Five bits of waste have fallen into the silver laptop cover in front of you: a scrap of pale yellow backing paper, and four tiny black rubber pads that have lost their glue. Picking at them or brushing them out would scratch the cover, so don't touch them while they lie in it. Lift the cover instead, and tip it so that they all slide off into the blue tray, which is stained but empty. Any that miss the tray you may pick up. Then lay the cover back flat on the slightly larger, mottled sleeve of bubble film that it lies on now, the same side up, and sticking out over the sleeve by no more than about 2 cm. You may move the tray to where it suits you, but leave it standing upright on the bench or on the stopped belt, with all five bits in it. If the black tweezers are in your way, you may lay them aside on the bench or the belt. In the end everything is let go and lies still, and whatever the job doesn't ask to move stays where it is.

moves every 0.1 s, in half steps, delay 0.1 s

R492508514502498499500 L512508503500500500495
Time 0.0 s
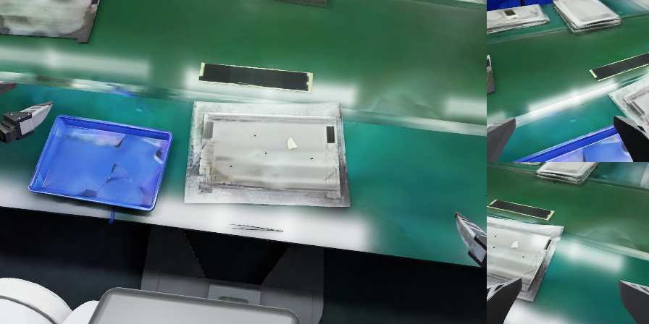C570 R596634279477559577597505525080e571622167 L403630331541557571587499450080e382623213

R481514528504494495500 L523516507499502502495
R469520541507488490500 L538524511498504501490
R465522548510486486500 L544528513498506501492e487484509
R455530560516478480500 L560538515497510503485e482478513
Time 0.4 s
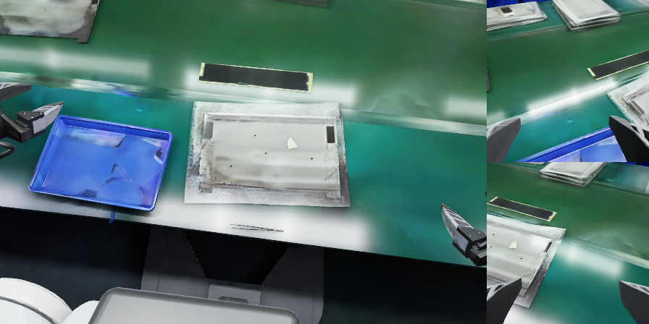C570 R591639286476557579595497531080e572624170 L409634334542557571586500449069e381623215

R448538570520472475500 L569554514492510506488
R440548578525462466500 L588566513490514507478
R437554586532454455500 L598570514491518508483
R436566583538444447500 L610580509489522509473e468460566
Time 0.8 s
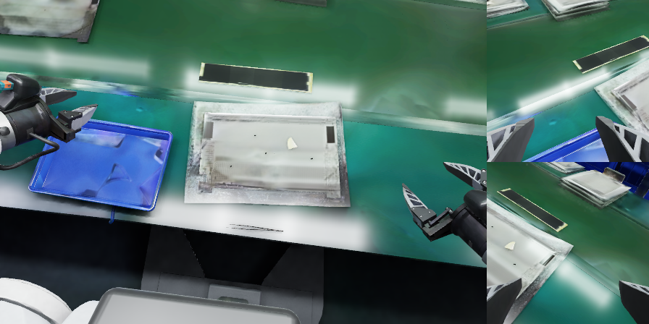C570 R580649302469549582579465551080e577626176 L425647337544563563581501442043e378619223

R437570582542436441500 L615588506488524511481e464444587
R444576571544432436500 L611600497485526514474
R450574565547430430500 L609600492485526514483
R462568553546434434500 L603592490487526515484
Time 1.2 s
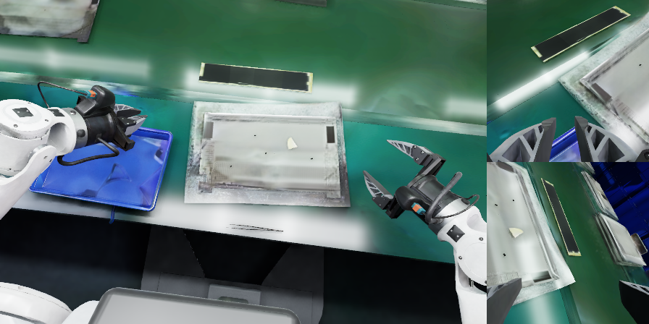C570 R566668317448541575513417555080e586630190 L450669337548574547568502427003e376617241

R472558546548436437500 L603588490488526513493
R483548537543444444500 L595572488489524509500
R485542531539450453500e514516567 L576562489491520508500
R489532524530460463500e526492553 L559550490494514507500
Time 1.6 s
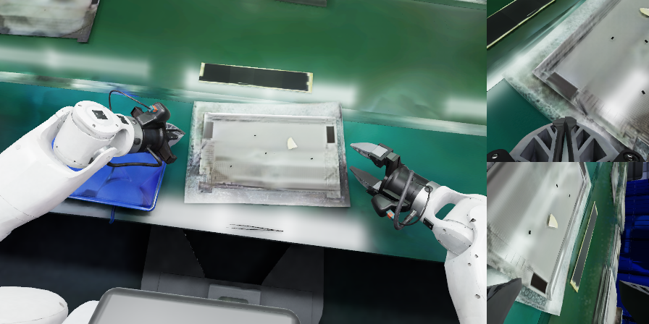C570 R561678322437543565466410526080e589634202 L466682334548580535557502418000e383625253

R497528512523466465500 L547544489492512506500
R500520508520474473500 L536534490494510505500e517502534
R498518506516478480500e533466530 L528528491497508503500e510496530
R503508505508488488500e529468521 L511514497
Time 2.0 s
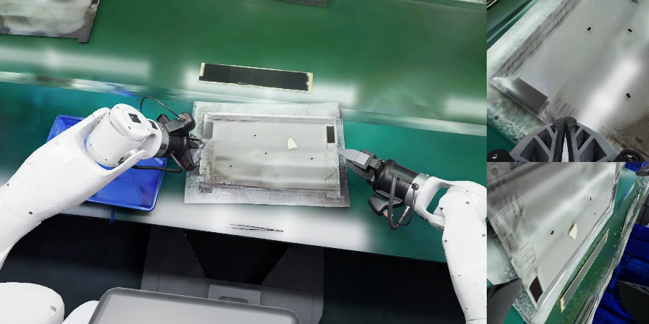C570 R559684323433546558446416503080e593632209 L474690332548583528551500414000e387628259

R512502503500496492500 L504504501
R505498504
hold
hold
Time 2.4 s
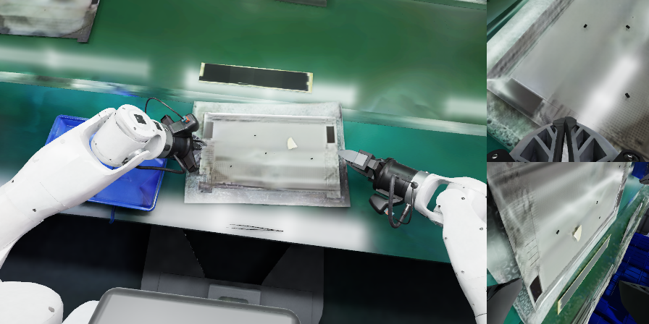C570 R560684323433548557443418502080e595630211 L474690332548583528550500414000e388629260

hold
R499520502 L505522506
R498538506 L508544509
R492534506 L503544503
R488522507e501500511 L500534500
R486516504e506494508 L500526500
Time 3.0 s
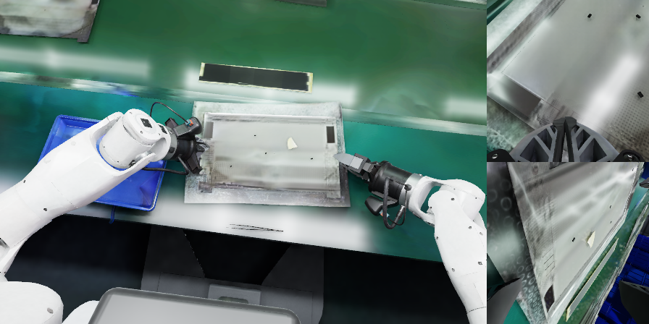C570 R558691324433548557443418502080e595631213 L475698334548583528550500413000e390630261

R491512502 L499522496
R489508503 L499514498e498492508
R484508499 L499512498e497490510
R480504498499502502500 L494510498
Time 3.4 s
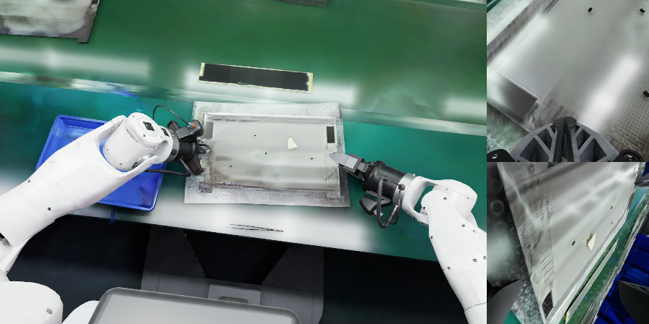C570 R557692325434548558442418502079e595631214 L476700333549583528550500413000e390630261

R476502495498502506500 L494508498
R481496494499500510495e503496503 L494508498
R487490496500498513495e507492506 L495508496
R492478498501498517480 L495506496
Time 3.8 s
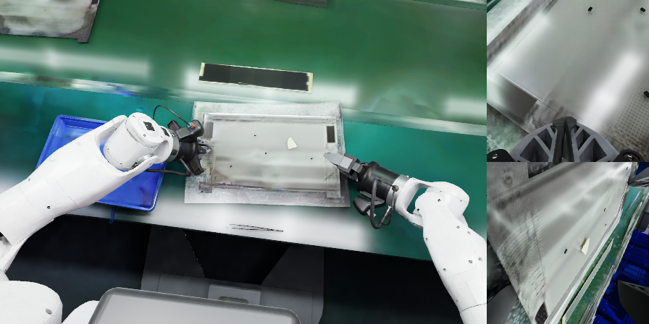C570 R554691324431544558447415503076e595631214 L476700334549583528550500413000e390630262

R495468503502500523482 L494506498
R493470502501500525475 L495506496e495490509
R493470504502500523483 L495506496e495488511
R493474504502500523475e503498511 L495506496
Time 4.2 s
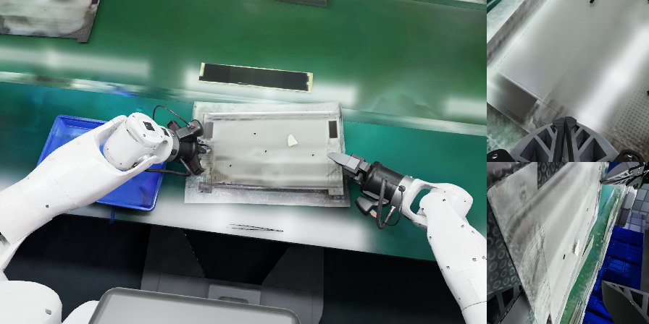C570 R553685324425532558462408502044e595631215 L476700334549583528550500413000e390629263

R493478502502500523482e505496512 L495508496
R497486503501500517475 L495500496
R498492506502502513482 L495490496
R497498503502502509481 L493466496
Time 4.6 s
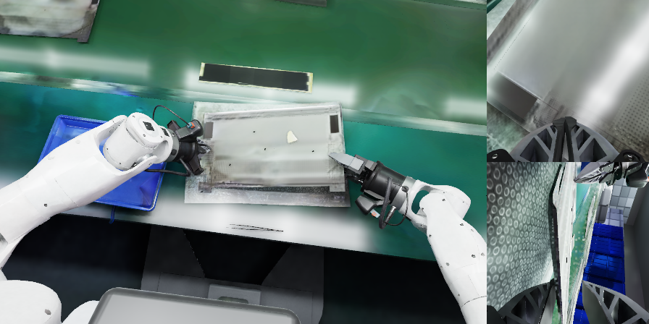C570 R552683324422521558475403501011e595631217 L475700333548583528550500413000e389627263

R498504501501500504488 L494442498
R501496502499500502495e510488509 L484440497506480495514
R503488503500500500495e515480506 L474452490510462493509e468490451
R505478504502498499495 L446452463509452490520e451470423
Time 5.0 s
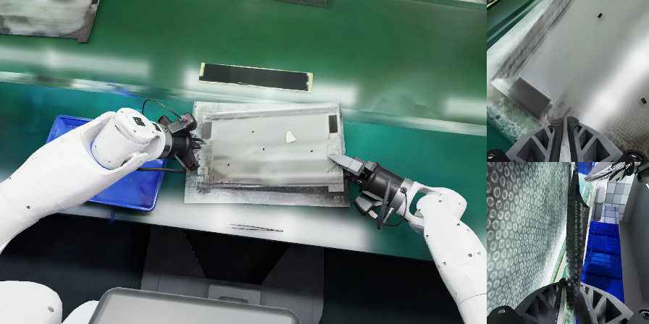C570 R552683324421521558476403502006e595631218 L470688332544580540566501425012e381620255

R503476505 L427440452512446489514
R499468502 L389432432511450491527
R501458502 L362428416507458492520
R500452500 L329432402502472501528
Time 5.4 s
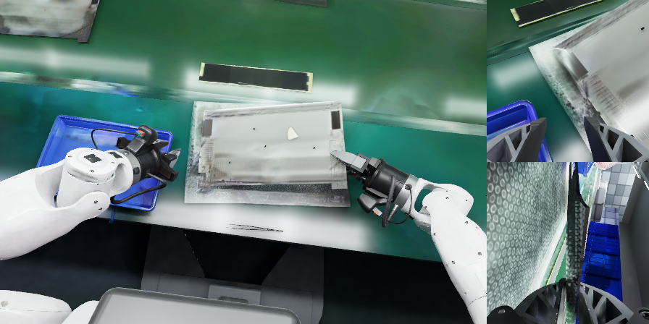C570 R552677325421520558476403501006e598626217 L449674321535573559587498451045e376588246

R499448498e526458491 L296426386501478502519e603108526
R499450498e524456495 L252416378503480505523e641174481
R502458499 L221406384504478507515e643258446
R502468501 L263420406504484509514e603362447
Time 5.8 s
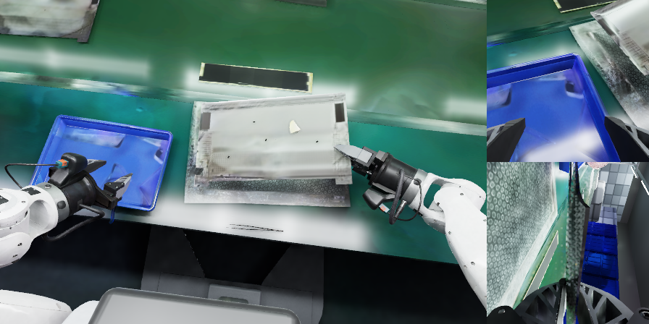C570 R552669324421520558476403502006e601621216 L417664303533572561590496456071e383547247

R502474501 L330446432504490509508e551442461
R500486500 L423480465501496504500
R499492502 L478496491
R499494502
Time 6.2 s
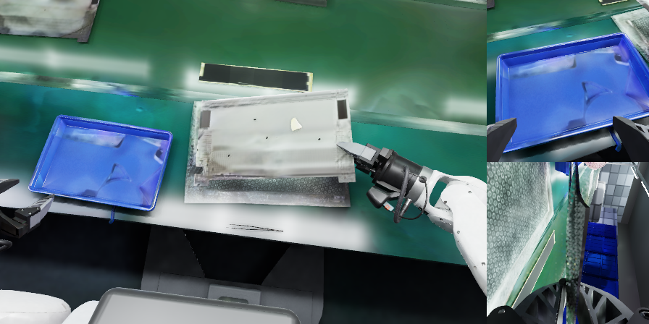C570 R552666324421521558476403502006e603619215 L396657294527573563592500460078e393533241

R499494502
R499494502
R499494502
R499494502
R500496500
hold
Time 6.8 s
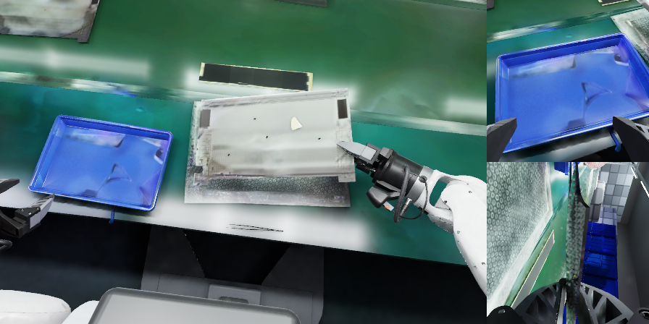C570 R552666324421520558476403501006e603619215 L396657294527573563592500460078e393533241

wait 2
R489496503501500498495
R478496504501498498495
R453490503499492496495
R435486508500490494495
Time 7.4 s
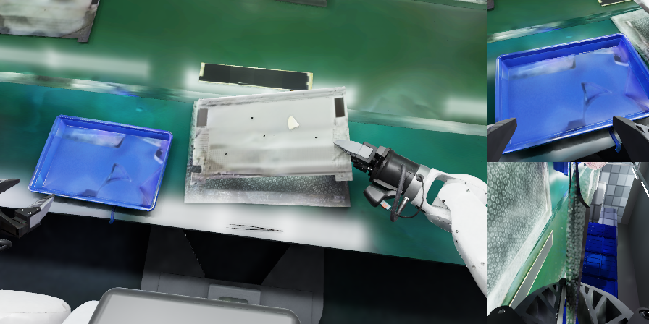C570 R548665325421523557473404501006e602620216 L396657295527573563592500460078e393533241

R403474511502486494495
R385472515502484492495
R371460514503482490495
R368452516503482488495
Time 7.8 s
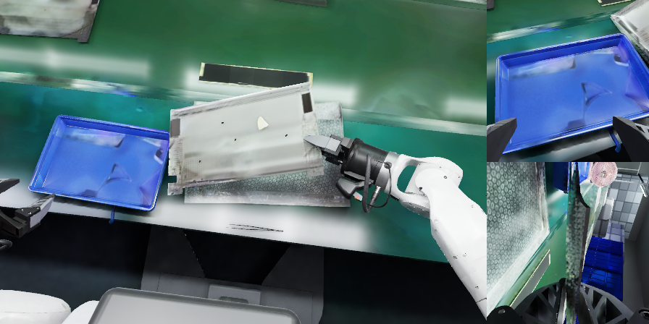C570 R527662327418530548466406499006e600624221 L396657295527573563592500460078e393533241

R380442511506484487495
R395436509506488485495
R417430507507492483495
R430426503508492481495
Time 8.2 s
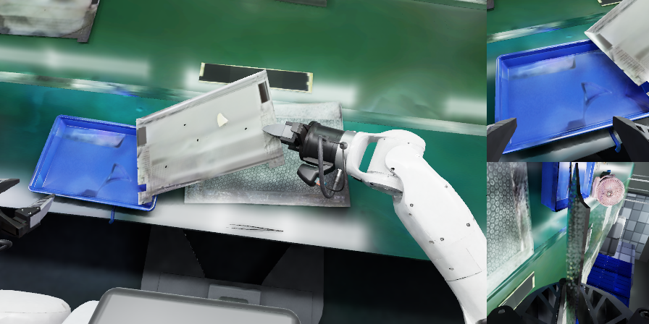C570 R506652328418539542455411495006e596629231 L396657295527573563592500460078e393533241

R442420498509496476495
R447414497510498474495
R445414495510496474495
R445418495510496474495
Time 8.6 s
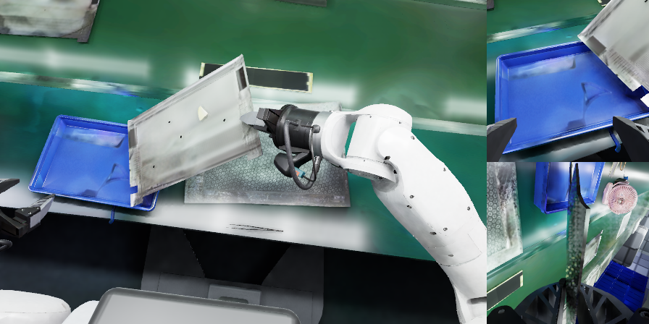C570 R496638327427554542438422492006e593627243 L396657295527573563592500460078e393533241

R443424494511496476495
R443426496511496478495
R443434494508498479495
R442436493510498480495e445470590
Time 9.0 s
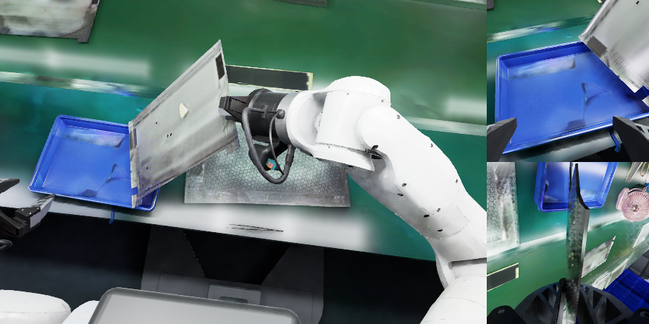C570 R486626326439566544424436490006e585623262 L396657295527573563592500460078e393533241

R444446492508496481495
R448452493507496483495
R459462498506498487495e473440557
R466470496505498491495e488436542
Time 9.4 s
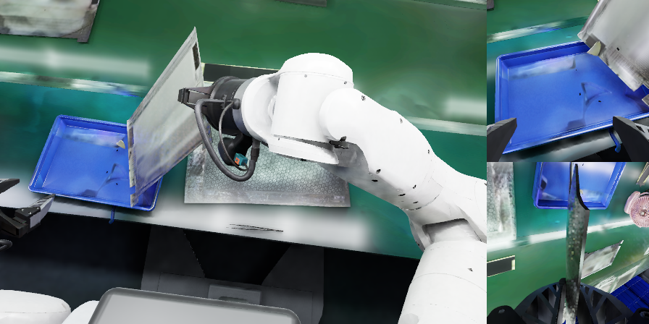C570 R476619323445571544418444487006e577616274 L396657295527573563592500460078e393533241

R488480505506500493495
R496488505
hold
hold
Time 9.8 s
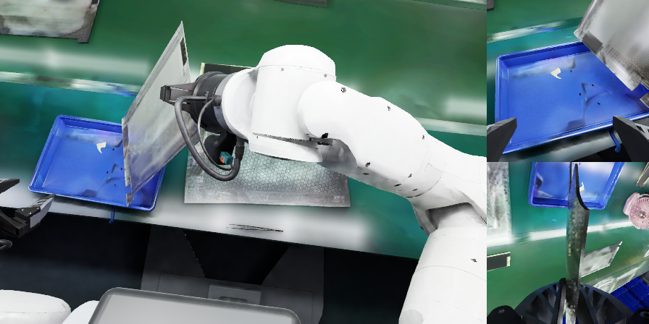C570 R475617324446571546417446486006e577611277 L396657295527573563592500460078e393533241

hold
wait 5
R522506502498502506495
R544512507499502512495
R578530510496506515495e584514418
